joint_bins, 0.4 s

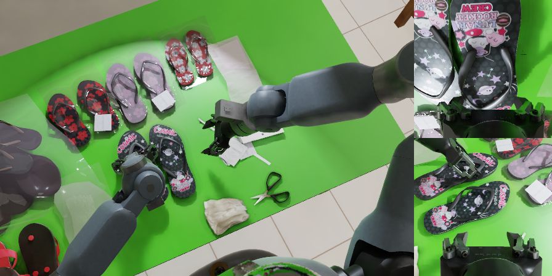R joints -126 -47 63 109 90 -16 -2, 458 -107 88, 25 42 -87, 87 -49 2, 69. L joints 16 -56 38 -104 75 -23 75, 529 83 38, 55 -1 -83, -1 100 -1, 86. Camera 120 50 1199, 29 -14 -95, -44 -90 0

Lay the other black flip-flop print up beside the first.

136 124 109 95 55 168 43 169 130 127 135 136 136 133 117 110
